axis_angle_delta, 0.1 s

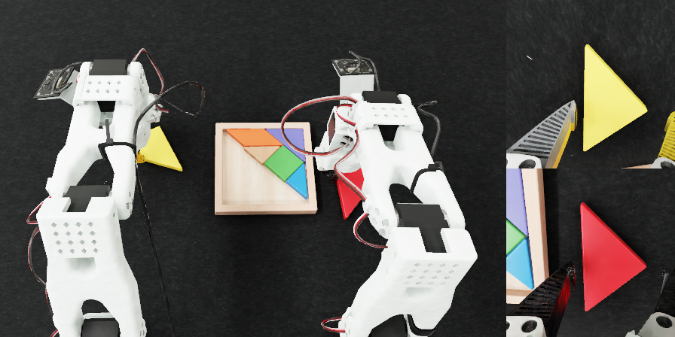R 220 -132 24, 3 1 -100, 10 -99 -1, 55. L 261 115 26, 0 1 -100, 95 -31 -1, 56. Camera -17 5 540, 43 -4 -90, -2 -100 3

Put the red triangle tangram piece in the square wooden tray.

right position: 0.0 -0.1 0.1; rotation: 0.01 0.77 0.64 0.3; gripper: 5.5
left position: 0.1 0.0 0.2; rotation: -0.01 1.00 0.01 0.1; gripper: 5.7
